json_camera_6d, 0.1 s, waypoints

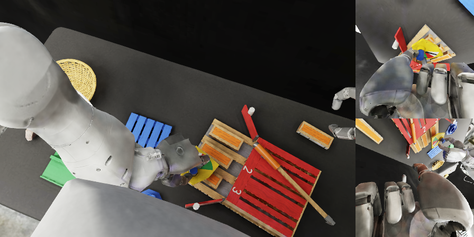R 330 -1 611, -33 22 92, -33 88 -33, 36, tips -46 -74 196, -44 -119 194, -21 -78 98, -2 -81 93, 17 -87 81. L 40 134 747, 20 41 89, 61 -76 21, 17, tips -42 87 192, -42 113 192, -19 78 100, 0 81 94, 19 84 83. Camera 842, 0 -36 -93
{"right": {"position": [0.330, -0.001, 0.611], "rotation": [0.884, 0.415, 0.215, -0.333, 0.883, -0.332], "gripper": 0.036, "thumb": [-0.046, -0.074, 0.196], "index": [-0.044, -0.119, 0.194], "middle": [-0.021, -0.078, 0.098], "ring": [-0.002, -0.081, 0.093], "little": [0.017, -0.087, 0.081]}, "left": {"position": [0.040, 0.134, 0.747], "rotation": [-0.765, -0.502, 0.403, 0.613, -0.761, 0.214], "gripper": 0.017, "thumb": [-0.042, 0.087, 0.192], "index": [-0.042, 0.113, 0.192], "middle": [-0.019, 0.078, 0.100], "ring": [0.000, 0.081, 0.094], "little": [0.019, 0.084, 0.083]}}

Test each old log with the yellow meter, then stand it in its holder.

{"right": {"position": [0.329, -0.001, 0.611], "rotation": [0.883, 0.416, 0.216, -0.334, 0.881, -0.334], "gripper": 0.038, "thumb": [-0.046, -0.075, 0.196], "index": [-0.043, -0.118, 0.194], "middle": [-0.021, -0.078, 0.098], "ring": [-0.002, -0.081, 0.093], "little": [0.017, -0.087, 0.081]}, "left": {"position": [-0.022, 0.161, 0.742], "rotation": [-0.625, -0.645, 0.440, 0.762, -0.627, 0.163], "gripper": 0.000, "thumb": [-0.042, 0.086, 0.192], "index": [-0.042, 0.113, 0.192], "middle": [-0.019, 0.078, 0.100], "ring": [0.000, 0.081, 0.094], "little": [0.019, 0.084, 0.083]}}
